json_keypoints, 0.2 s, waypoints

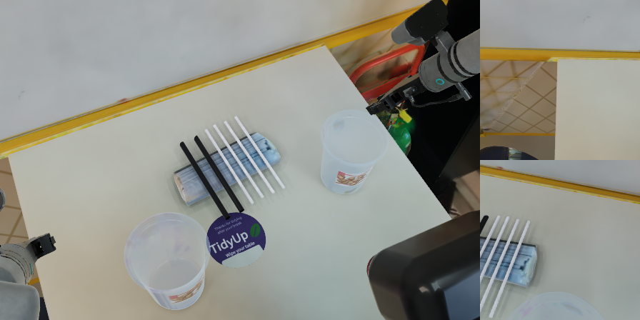R 450 -253 198, 41 24 -88, 36 -93 -9, 31. L 396 394 267, 57 2 -82, 3 -100 0, 19. Camera 7 233 973, 48 -22 -85, -41 -91 0
{"right": {"points": [400.6, -282.0, 303.7, 440.4, -229.3, 200.3, 458.9, -276.9, 195.9]}, "left": {"points": [327.4, 392.4, 365.7, 396.7, 375.0, 267.4, 395.7, 413.6, 267.4]}}

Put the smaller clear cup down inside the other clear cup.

{"right": {"points": [400.5, -281.0, 290.5, 440.3, -228.0, 187.2, 458.9, -275.9, 182.7]}, "left": {"points": [327.4, 392.2, 365.7, 396.8, 374.3, 267.5, 395.7, 414.0, 267.5]}}
